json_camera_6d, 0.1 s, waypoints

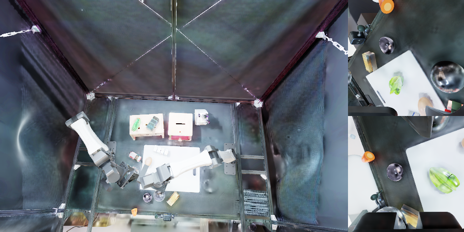R -64 398 1138, -24 54 81, 34 -73 59, 3. L -217 317 1193, 52 56 65, -61 -29 74, 73. Camera 1345, 0 -39 -92
{"right": {"position": [-0.064, 0.398, 1.138], "rotation": [-0.910, -0.415, 0.005, 0.338, -0.735, 0.588], "gripper": 0.003}, "left": {"position": [-0.217, 0.317, 1.193], "rotation": [-0.605, 0.774, -0.190, -0.607, -0.294, 0.738], "gripper": 0.073}}

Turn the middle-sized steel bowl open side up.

{"right": {"position": [-0.073, 0.439, 1.164], "rotation": [-0.934, -0.358, -0.012, 0.288, -0.771, 0.567], "gripper": 0.000}, "left": {"position": [-0.234, 0.318, 1.206], "rotation": [-0.704, 0.701, -0.118, -0.576, -0.465, 0.673], "gripper": 0.074}}
